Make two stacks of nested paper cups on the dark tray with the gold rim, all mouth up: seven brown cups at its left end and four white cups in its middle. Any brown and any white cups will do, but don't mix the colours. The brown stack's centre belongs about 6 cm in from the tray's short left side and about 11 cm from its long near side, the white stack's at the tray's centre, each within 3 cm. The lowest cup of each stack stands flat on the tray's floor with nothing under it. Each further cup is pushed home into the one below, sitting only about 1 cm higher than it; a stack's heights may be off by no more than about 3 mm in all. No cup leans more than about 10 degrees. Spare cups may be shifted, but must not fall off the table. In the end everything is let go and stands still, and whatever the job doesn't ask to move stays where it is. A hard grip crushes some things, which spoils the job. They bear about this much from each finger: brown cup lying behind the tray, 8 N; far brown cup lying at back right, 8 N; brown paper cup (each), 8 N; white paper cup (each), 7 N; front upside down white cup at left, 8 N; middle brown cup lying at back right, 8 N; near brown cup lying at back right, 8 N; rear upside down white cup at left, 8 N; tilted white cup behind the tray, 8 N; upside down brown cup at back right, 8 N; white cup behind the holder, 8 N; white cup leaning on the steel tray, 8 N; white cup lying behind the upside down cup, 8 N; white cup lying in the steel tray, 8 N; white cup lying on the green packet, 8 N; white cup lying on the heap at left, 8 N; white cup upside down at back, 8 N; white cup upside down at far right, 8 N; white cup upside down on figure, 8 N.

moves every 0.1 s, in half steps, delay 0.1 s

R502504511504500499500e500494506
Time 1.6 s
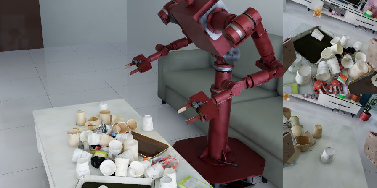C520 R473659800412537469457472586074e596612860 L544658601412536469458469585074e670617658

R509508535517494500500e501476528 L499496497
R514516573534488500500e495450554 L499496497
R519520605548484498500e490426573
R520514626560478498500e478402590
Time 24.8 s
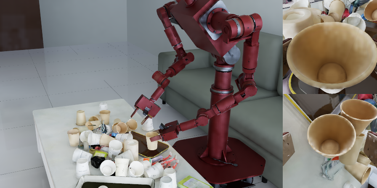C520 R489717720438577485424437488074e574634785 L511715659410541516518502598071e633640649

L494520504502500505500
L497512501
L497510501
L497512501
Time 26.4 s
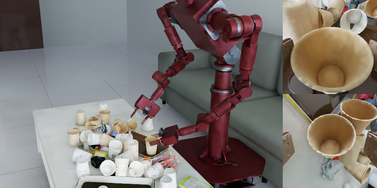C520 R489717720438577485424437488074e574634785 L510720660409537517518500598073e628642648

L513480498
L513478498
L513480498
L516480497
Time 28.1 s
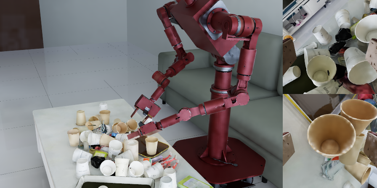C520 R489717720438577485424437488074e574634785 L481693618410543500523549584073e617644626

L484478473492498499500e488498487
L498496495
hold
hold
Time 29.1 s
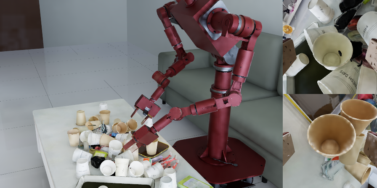C520 R489717720438577485424437488074e574634785 L481708608424564489538558572073e606643620

L499504496
hold
hold
hold
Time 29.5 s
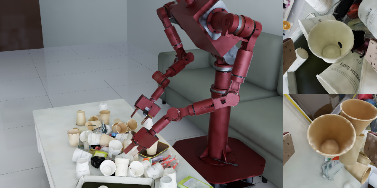C520 R489717720438577485424437488074e574634785 L481710607427567486540559570073e603642619

L494508500
L487514495503500499500
L483514494505500498500
L482514496506500500500
L482514496
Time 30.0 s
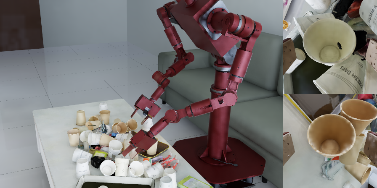C520 R489717720438577485424437488074e574634785 L479713606428568487541557572073e600642618

L483514494504500499500
L482514496
L482512496
L484512496
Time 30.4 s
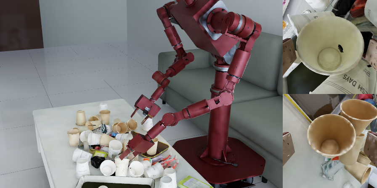C520 R489717720438577485424437488074e574634785 L475717604428568489541555573073e595641617

L485512499
L487508500
L491506501
L496502501500500500495
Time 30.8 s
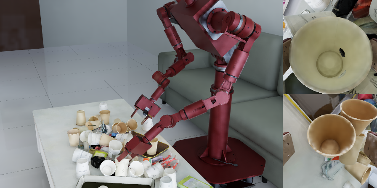C520 R489717720438577485424437488074e574634785 L473719604428568489541555573073e591640619

L498500499500500500495
L500500500500500500495
L500500500500500500495
hold
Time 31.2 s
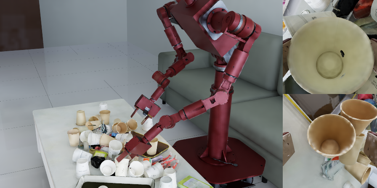C520 R489717720438577485424437488074e574634785 L472719604428568489541555573071e591640619

L500494500500500500509
L502490501
L504486501
L504482499
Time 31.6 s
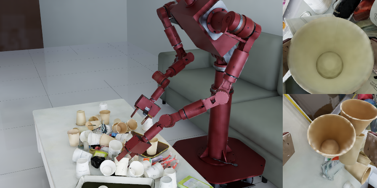C520 R489717720438577485424437488074e574634785 L472718605428568489541555573071e591640618

L504478501
L504478499
L506476500
L506476500
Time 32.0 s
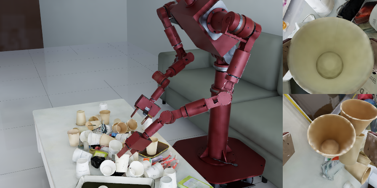C520 R489717720438577485424437488074e574634785 L473713605428568489541555573071e594640616

L504476499
L500476500
L500474500
L500474500
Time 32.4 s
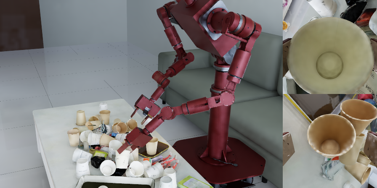C520 R489717720438577485424437488074e574634785 L473707605428568489541555573071e596640614

L500476500
L500476500
L502488501
hold
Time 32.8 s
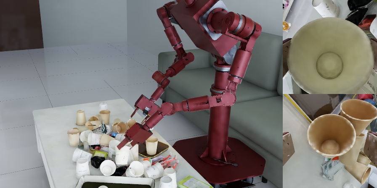C520 R489717720438577485424437488074e574634785 L473702605428568489541555573071e597640612

hold
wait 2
L476466566513506511500e498502512
L437384709543520535500e495508537
L433312801567530550500e495510554
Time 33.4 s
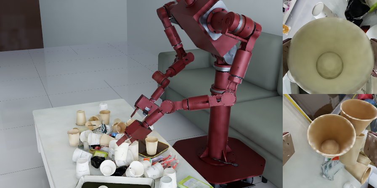C520 R489717720438577485424437488074e574634785 L469695617423563498540551576071e597640613

L470380683542518530500e497506533
L492426599524510515500e499504521
L497456556514506507500e498502510
L500482523505504504500
